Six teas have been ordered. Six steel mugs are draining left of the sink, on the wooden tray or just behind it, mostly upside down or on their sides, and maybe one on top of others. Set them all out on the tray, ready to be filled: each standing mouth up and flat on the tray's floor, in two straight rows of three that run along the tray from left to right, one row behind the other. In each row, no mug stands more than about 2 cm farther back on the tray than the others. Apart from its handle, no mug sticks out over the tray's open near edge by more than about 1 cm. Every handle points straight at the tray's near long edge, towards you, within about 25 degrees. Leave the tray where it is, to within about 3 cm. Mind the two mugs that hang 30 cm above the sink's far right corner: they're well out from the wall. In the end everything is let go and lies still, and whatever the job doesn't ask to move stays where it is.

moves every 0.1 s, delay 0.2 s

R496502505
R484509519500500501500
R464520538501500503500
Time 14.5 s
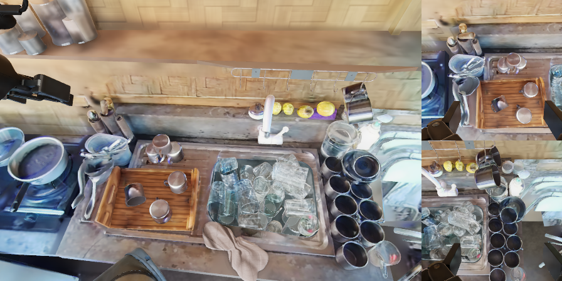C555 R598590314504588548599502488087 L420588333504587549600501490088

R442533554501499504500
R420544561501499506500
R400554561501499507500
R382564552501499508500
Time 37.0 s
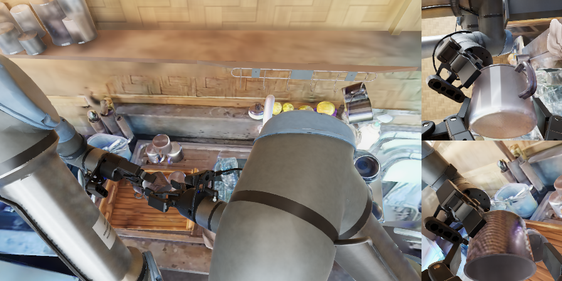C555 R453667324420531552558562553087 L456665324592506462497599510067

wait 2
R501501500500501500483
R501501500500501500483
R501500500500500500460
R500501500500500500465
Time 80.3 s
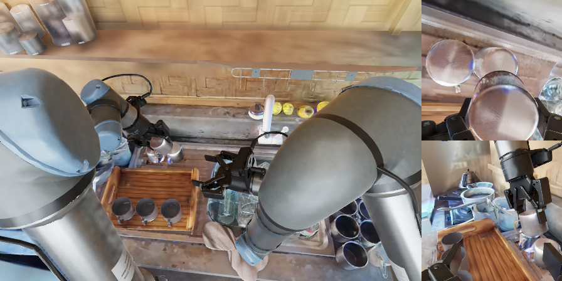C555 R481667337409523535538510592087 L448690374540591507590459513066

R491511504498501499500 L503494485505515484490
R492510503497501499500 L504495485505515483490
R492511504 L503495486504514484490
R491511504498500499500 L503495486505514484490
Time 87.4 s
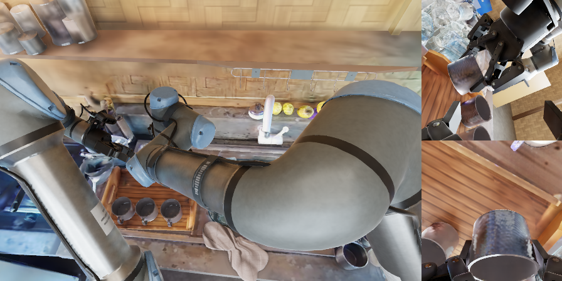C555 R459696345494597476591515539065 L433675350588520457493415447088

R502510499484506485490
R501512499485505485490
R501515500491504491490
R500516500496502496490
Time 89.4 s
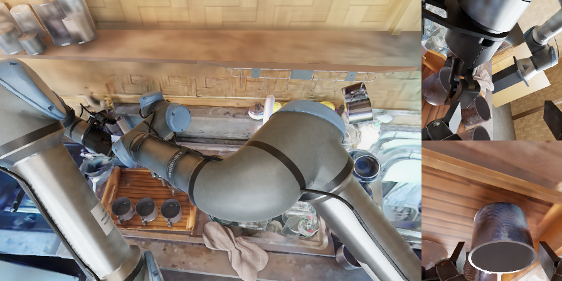C555 R460707344514586451596500528079 L432675350588519457493415447088

R499480501 L486490497
R499482501 L487491498
R499488501 L491494499
R500494501 L496497499
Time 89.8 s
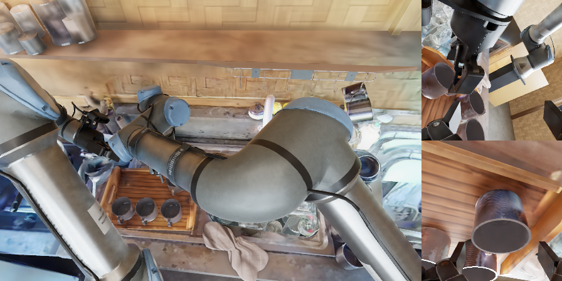C555 R460701344514586451596500528079 L428672348588519457493415447088

R499497501
R499497501
R500498501
hold
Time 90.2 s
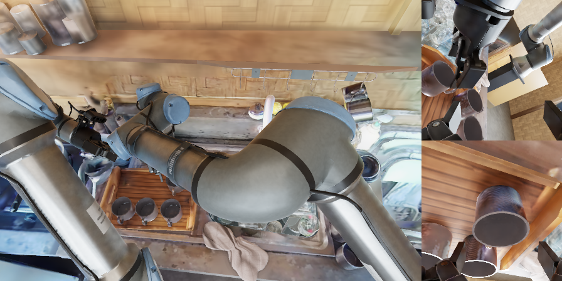C555 R460699344514586451596500528079 L426671348588519457493415447088

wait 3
R500501501501501499500
R499503506503504498500
R498505512507509496500
R496508519510513495500
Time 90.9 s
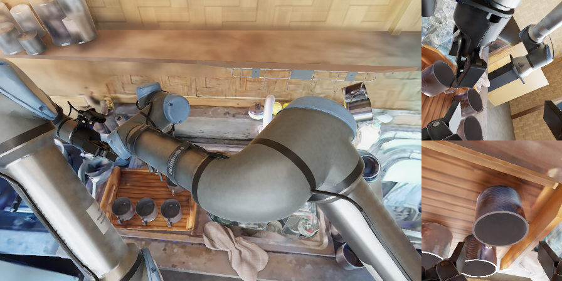C555 R460699345514587452596500527079 L426670348588520457493415447088

R496510525513518494500
R495510530514522494500
R496512534516526494500
R495511536516527495500
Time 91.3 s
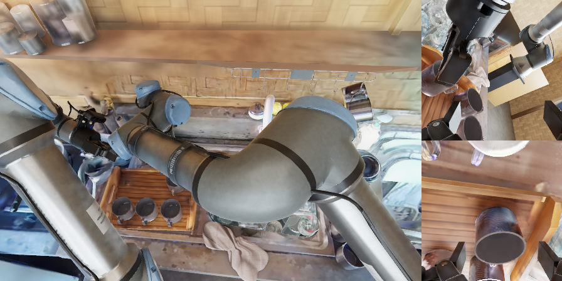C555 R458701352512592462599491509079 L426670348588520457493415447088

R495511537517529496500
R495509537516529498500
R496507536515530499500
R496504534514528500500
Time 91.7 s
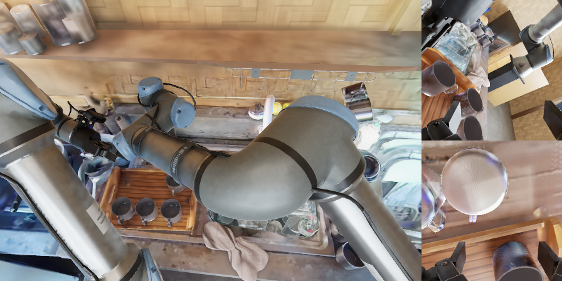C555 R456704365506598479595488473079 L426670348588520457493415447088

R497504529512525500500
R498504524510521501500
R499503518507516501500
R500503511504510501500
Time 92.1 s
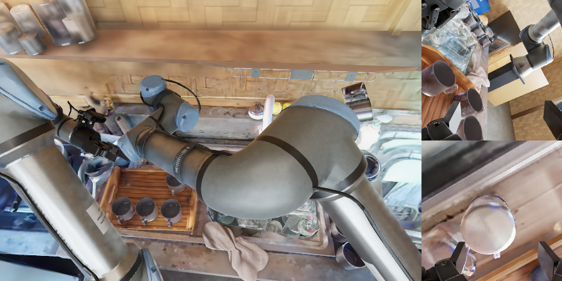C555 R454705378501600495580496441079 L426670348588520457493415447088

R500503505501504500500
R500503501
R501503500
R501503499
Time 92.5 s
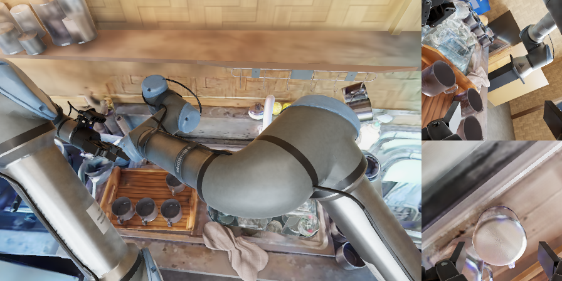C555 R454705382500600500573500432079 L426670348588520457493415447088

R500503499
R500503499
hold
hold
hold
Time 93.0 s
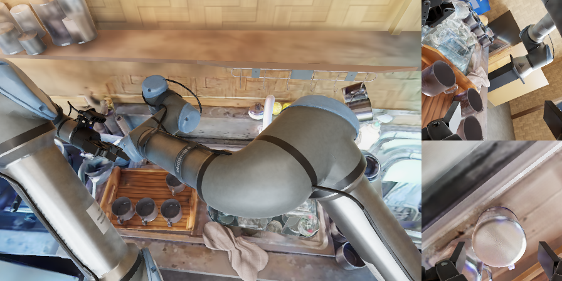C555 R454705382500600500573500432079 L426670348588520457493415447088

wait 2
R500502500
R499504500
R499505500
R499505501500499500500
R500504501
R500504501
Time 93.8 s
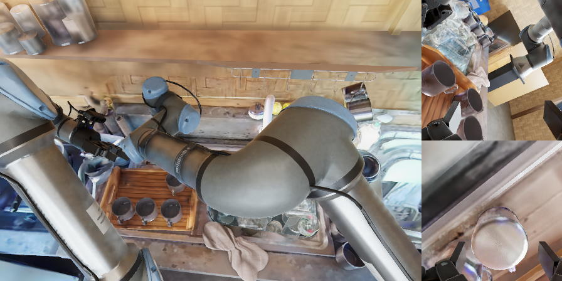C555 R454707381500600500573500432079 L426670348588520457493415447088

R500504500
R500504500500499500500
R500503500
R500504500
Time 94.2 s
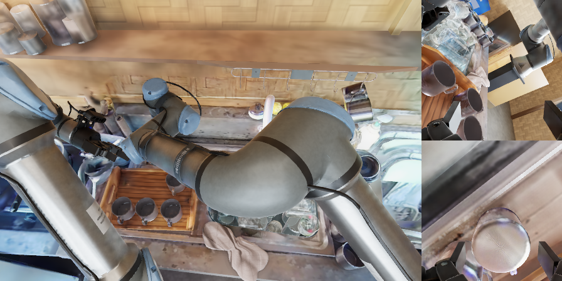C555 R454708382500600500574500432079 L426670348588520457493415447088

R500503500
R500504500
R500502501501499500500
R500503500
